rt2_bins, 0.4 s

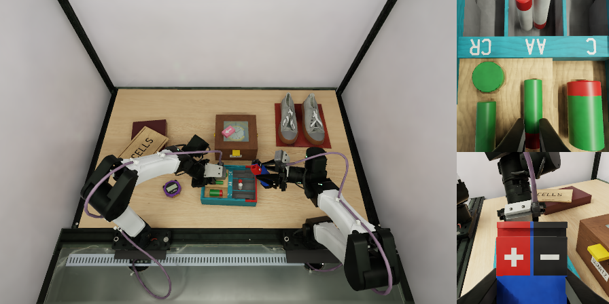R 197 -122 182, 20 96 -19, 97 -23 -10, 42. L 214 52 59, -3 -51 -86, -100 5 1, 13. Camera -179 -1 961, 50 -1 -86, 0 -100 1

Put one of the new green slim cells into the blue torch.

0 128 128 128 128 128 128 255 128 117 182 151 103 108 255
